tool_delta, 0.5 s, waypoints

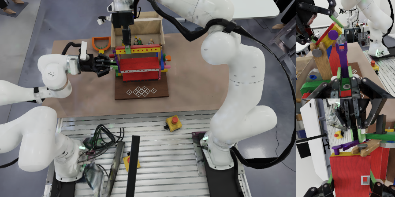R -98 651 558, 5 76 -64, -6 64 76, 73. L -169 722 528, 99 16 6, 6 1 -100, 15. Camera 939, -1 90 43, 100 1 0

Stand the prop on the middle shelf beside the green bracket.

R499501505480499501459 L500500500500500500485
